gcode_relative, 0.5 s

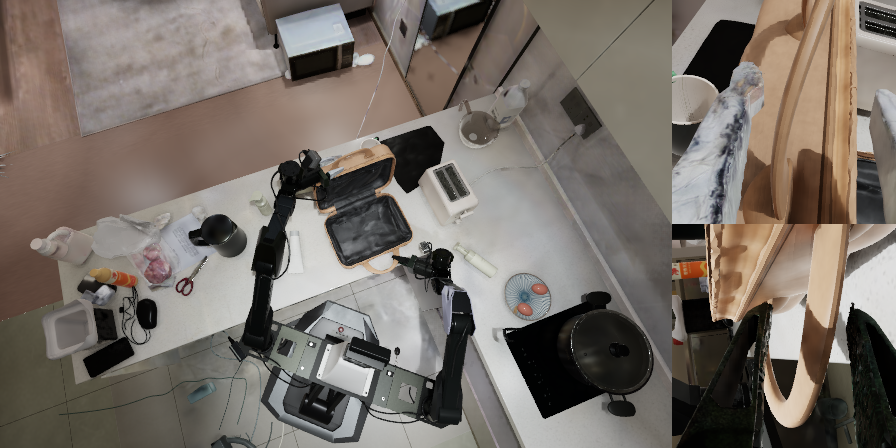R 442 -42 55, 5 96 -28, -1 -28 -96, 27. L 617 267 344, 77 -63 -13, -60 -78 18, 45. Camera 118 85 1426, 27 10 -96, 34 -94 0

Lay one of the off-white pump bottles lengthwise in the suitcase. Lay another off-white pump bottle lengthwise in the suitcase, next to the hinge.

T1 G91 G1 X5.7 Y-72.9 Z14.7 A-6.0 B5.9 C-6.4 S27.8
T2 G91 G1 X-55.6 Y45.3 Z0.3 A-3.2 B4.3 C5.1 S45.8
